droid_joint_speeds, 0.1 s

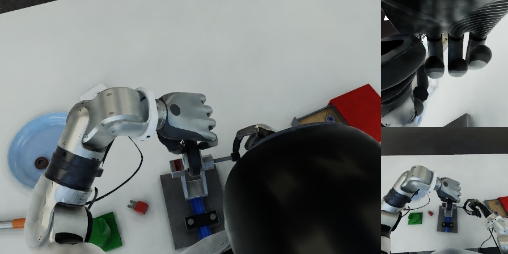R joints 18 -19 4 -27 -19 6 30, 235 -67 97, 4 93 -36, -100 5 0, 14, tips -4 -76 134, -5 -104 131, 5 -76 88, 19 -80 85, 30 -85 75. L joints -48 34 -27 -1 14 -51 -66, 238 15 168, -1 1 -100, -3 -100 -1, 19, tips -1 79 133, -3 112 133, 7 79 84, 22 81 85, 36 82 77. Camera -32 94 714, 48 -14 -86, -27 -96 0

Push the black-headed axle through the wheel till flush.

[0.03, 0.03, 0.00, -0.06, -0.02, 0.06, -0.01, 1.00, 0.000, 0.000, 0.000, 0.000, 0.000, 0.000, 0.000, 0.000, 0.000, 0.000, 0.000, 0.000, 0.000, 0.000, 0.000, 0.01, -0.06, -0.03, 0.19, 0.05, -0.27, 0.06, 1.00, 0.000, 0.000, 0.000, 0.000, 0.000, 0.000, 0.000, 0.000, 0.000, 0.000, 0.000, 0.000, 0.000, 0.000, 0.000]
